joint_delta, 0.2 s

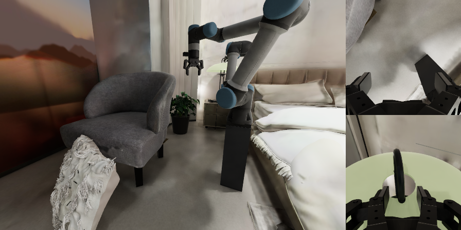R joints -269 -71 70 -140 -53 -26, 294 -994 927, 61 -61 -50, -71 -70 0, 39. L joints -204 -117 116 -88 -91 17, 322 249 699, -3 -1 -100, -65 -76 2, 85. Camera -26 1219 664, 45 -86 -24, -88 -47 0

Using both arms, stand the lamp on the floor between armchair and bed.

R505505497495496503500
